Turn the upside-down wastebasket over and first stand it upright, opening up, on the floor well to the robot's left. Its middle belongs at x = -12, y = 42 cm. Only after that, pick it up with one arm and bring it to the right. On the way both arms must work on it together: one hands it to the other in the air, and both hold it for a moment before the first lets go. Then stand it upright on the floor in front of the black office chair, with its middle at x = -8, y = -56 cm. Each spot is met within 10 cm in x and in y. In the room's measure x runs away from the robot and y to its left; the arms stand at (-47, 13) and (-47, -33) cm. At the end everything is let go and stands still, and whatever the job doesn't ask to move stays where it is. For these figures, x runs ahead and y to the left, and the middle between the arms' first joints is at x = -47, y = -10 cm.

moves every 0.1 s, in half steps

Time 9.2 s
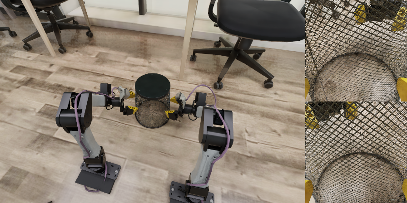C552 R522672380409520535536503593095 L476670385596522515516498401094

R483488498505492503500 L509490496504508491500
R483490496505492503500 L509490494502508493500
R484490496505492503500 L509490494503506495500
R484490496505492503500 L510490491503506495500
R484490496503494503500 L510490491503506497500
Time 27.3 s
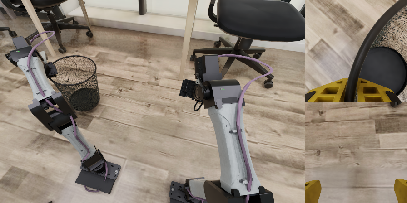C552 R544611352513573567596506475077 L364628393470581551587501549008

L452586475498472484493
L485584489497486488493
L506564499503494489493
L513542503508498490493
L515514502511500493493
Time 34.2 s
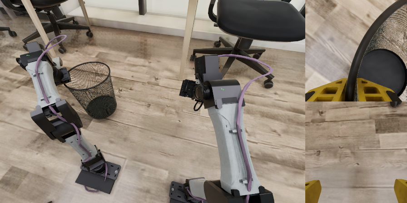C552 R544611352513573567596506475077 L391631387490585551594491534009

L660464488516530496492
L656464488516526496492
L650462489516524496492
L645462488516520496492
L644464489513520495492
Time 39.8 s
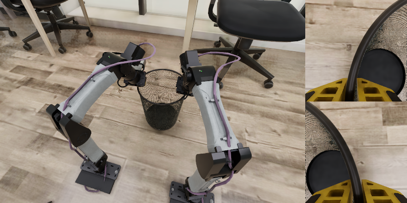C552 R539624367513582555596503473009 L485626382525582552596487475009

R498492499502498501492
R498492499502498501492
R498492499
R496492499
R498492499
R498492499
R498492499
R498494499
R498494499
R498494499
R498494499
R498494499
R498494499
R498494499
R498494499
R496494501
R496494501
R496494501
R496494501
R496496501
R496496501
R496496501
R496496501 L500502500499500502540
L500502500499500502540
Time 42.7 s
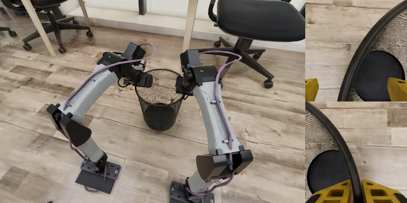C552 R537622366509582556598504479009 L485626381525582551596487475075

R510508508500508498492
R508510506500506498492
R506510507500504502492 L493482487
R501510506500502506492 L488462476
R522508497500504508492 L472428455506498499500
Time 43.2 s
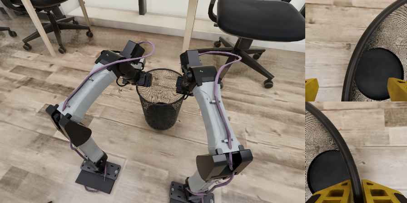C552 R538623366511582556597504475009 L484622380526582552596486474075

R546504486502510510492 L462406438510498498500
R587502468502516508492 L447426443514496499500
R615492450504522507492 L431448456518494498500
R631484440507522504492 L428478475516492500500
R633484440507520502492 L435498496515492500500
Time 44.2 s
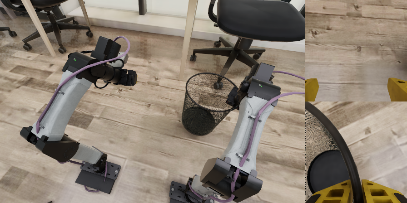C552 R592624345532582547576507435009 L468611372525574562596488475075

R622502461503514505492 L495494503507502496500
R627498466503514505492 L497496503505500497500
R627496466505514503492 L499498502
R627494466505514503492 L497496503
R625498464505516505492 L497496503
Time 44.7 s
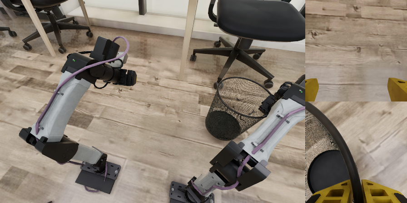C552 R623625335541582539560508420009 L468611372526574562596487475075

R622520467505516505492 L497496503
R613544467504516507492 L499496502
R572578482504508507492
R541594498505500505492
R511582512507494502492
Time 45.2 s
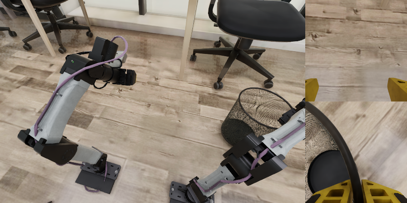C552 R643640326543585531546508412009 L468610373527572564596487475075

R496552517508490498492
R494516518508490492492
R489526513501490496492
R486524512498490499492
R486524510497492503492
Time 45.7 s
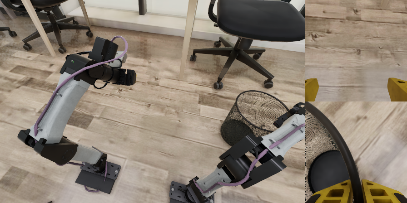C552 R643643327547581534547509412009 L468610373527572564596487475075

R488524509497492503540
R489526507495492505540
R486526503495492505540
R482526501494492508529
R482526501494494510522
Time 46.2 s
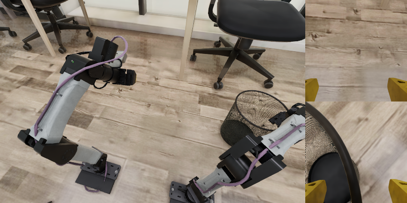C552 R644644328548581535548509413070 L468610373527572564596487475075

R484516500494494508509
R487510499495496505500
R491510496497496505500
R495506497
R490492492
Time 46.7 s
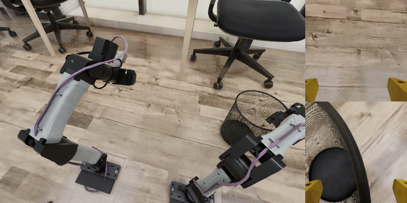C552 R642646329545582535551509414075 L468610373527572564596487475075

R486476485
R473448474
R465418466
R455390460502502493500
R451382455502502493500
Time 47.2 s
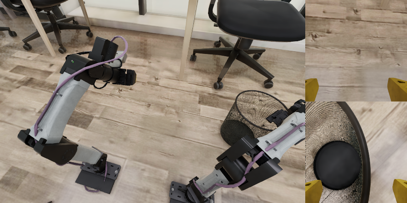C552 R636637325543583534552509415075 L468610373527572564596487475075

R456404457
R462432462
R473466474
R485482481
R493486487
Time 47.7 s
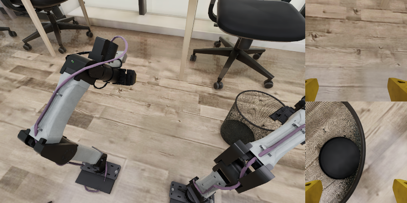C552 R631628321542584534552508415075 L468610373527572564596487475075

R499482490
R502480491503504495500
R504480493505504495500
R503482495505504495500
R501484498503502495500
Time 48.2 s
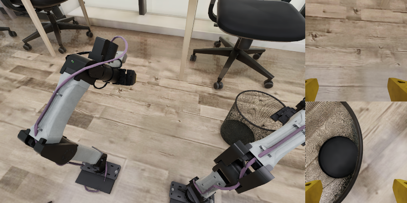C552 R630627320543584534551508414075 L468610372527572564596487475075

R500488500
R502492500
hold
hold
hold
hold
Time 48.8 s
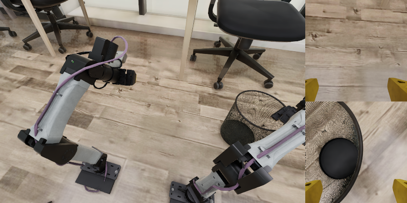C552 R630625320544583534551508414075 L468610372527572564596487475075

hold
hold
hold
hold
hold
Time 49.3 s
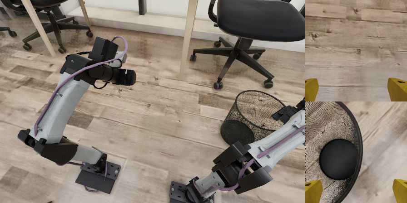C552 R631625320545583535551508414075 L468611372527572564596487475075

hold
hold
hold
hold
hold
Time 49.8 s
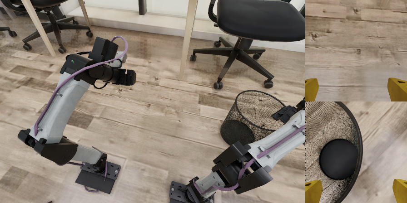C552 R631625320545583535551508414075 L468611372527572564596487475075

hold
hold
hold
hold
hold
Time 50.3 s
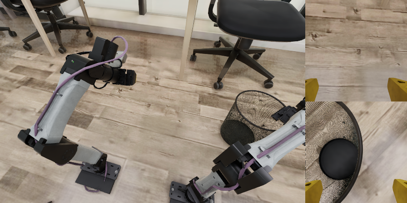C552 R631625320544583534551508414075 L468611372527572564596487475075

done
